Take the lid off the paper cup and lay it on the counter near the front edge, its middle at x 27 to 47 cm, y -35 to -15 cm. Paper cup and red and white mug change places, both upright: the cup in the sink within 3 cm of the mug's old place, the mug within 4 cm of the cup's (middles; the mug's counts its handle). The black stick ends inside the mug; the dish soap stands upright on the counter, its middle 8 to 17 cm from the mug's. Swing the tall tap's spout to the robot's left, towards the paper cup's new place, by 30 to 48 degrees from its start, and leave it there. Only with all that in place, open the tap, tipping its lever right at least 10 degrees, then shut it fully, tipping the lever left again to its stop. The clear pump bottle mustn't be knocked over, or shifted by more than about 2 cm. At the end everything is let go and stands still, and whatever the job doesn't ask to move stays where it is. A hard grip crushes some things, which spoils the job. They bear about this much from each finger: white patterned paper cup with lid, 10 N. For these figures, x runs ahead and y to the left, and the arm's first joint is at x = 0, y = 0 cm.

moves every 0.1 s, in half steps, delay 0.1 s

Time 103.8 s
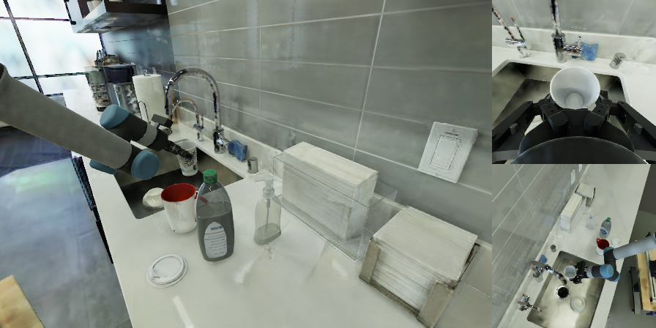C527 R437596464549567556576500435080

R413612640498440500500
R417614641496440502500
R423614645496440502500
R430614646494440503500
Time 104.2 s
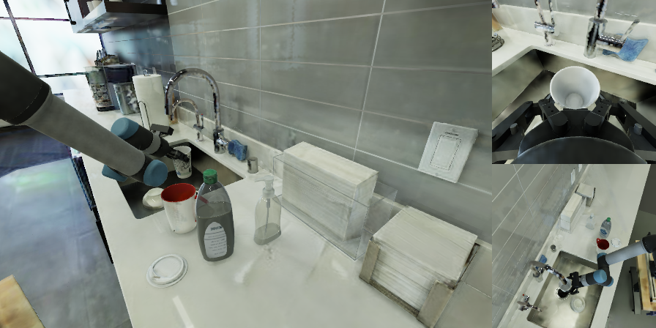C527 R427608481533567566589500455080

R434612649494438503500
R438610651492438501500
R450612631492446501500
R459614608494456501500
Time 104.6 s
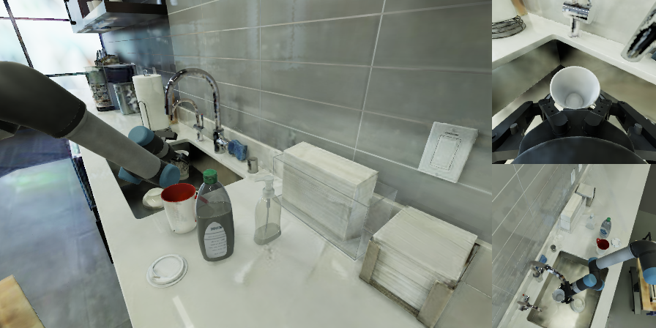C527 R419620499515569571598500479080

R473610572494470501500
R481604545496482500500
R489586524498490500500
R493570511
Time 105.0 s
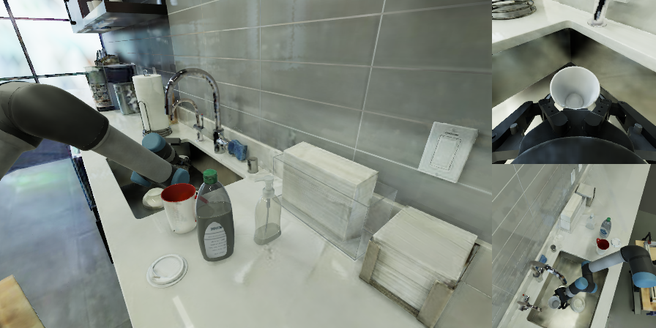C527 R415632509505570571600500493080

R494548503
R496532500
R496522499
R496516499
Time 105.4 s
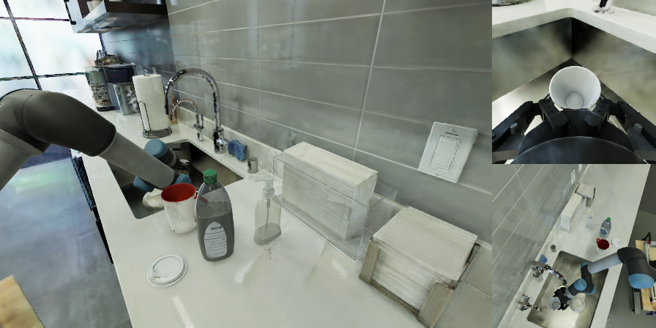C527 R415638510504570571600500495080

R498514498
R498512498
R498510498
R498508500
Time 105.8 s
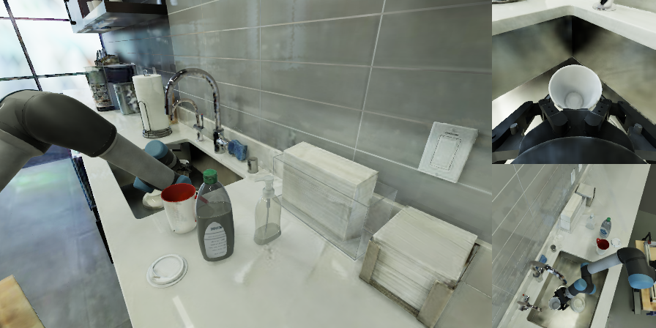C527 R415639510504570571600500495080

R498504500
hold
hold
hold
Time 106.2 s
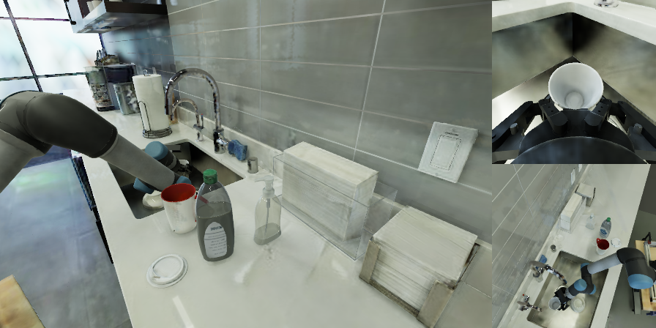C527 R414640510504571571600500495080

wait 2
R502498500500500500505
R502498500500500500505
R500498500500500500505
R500498500500500500505
hold
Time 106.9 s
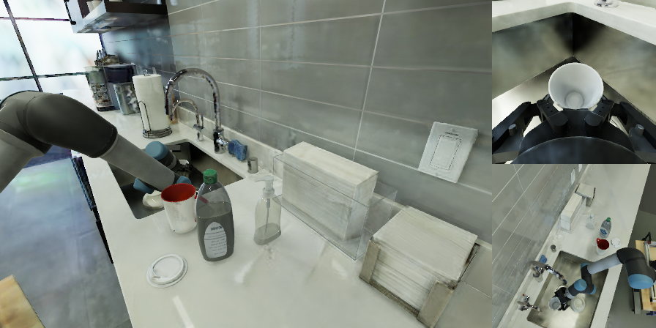C527 R414640510503571571600500495085

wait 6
R500488484496500500500
R500480468492500501500
R499440456490500501500
R500402448490500501500
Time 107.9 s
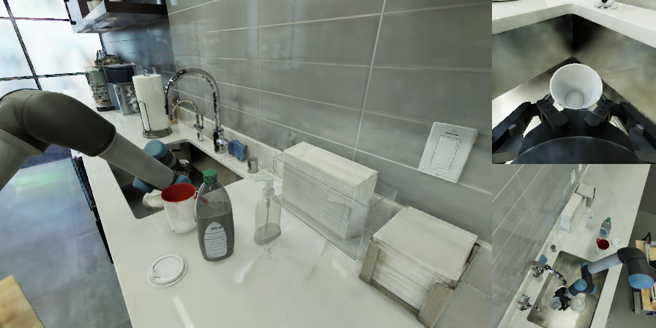C527 R414638509503571570600500495085

R502378423502514500500
R506364401514526498500
R509358382524542497500
R510354372532554494500
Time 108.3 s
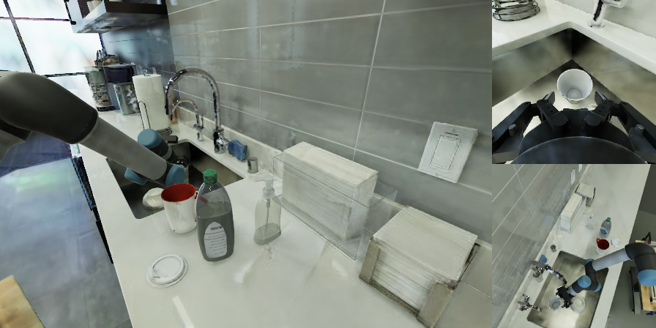C527 R414625501506571570600500491085

R511344376531560492500
R509336382531564492500
R505324399527564491500
R503316413523564491500
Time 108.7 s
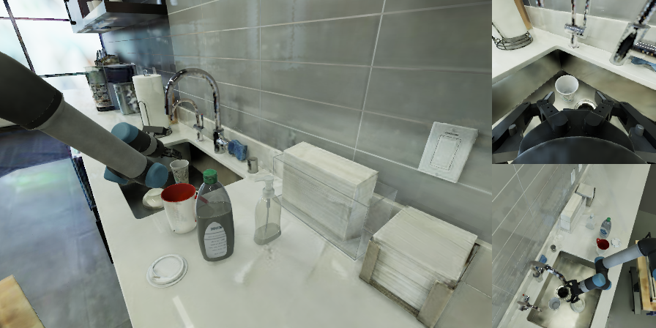C527 R415609489522563574596499471085

R501310427519562492500
R499306440515562492500
R498304452513560492500
R499302462509560493500
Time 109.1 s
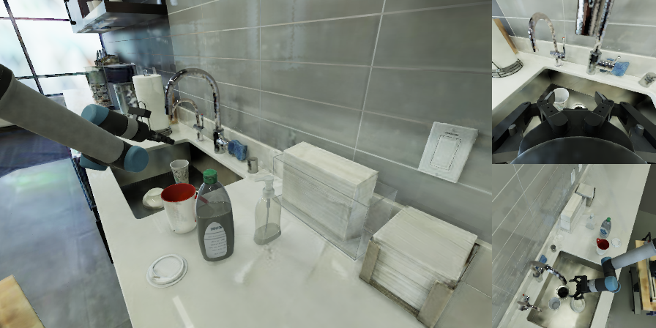C527 R416583478546554570583500445085

R522326495507548495500
R545352525505534495500
R551392536504520498500
R552424542502512498500
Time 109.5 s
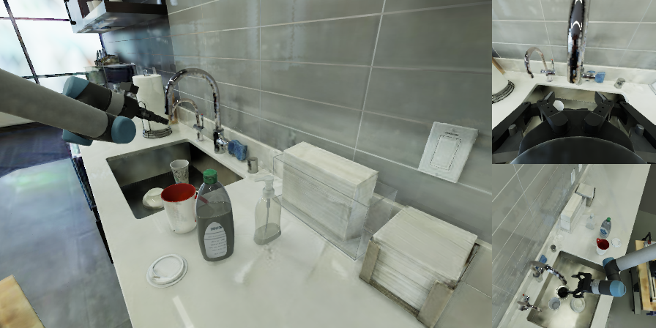C527 R418562477561551560570500429085

R538454532
R525478521
R516494512
R509502505
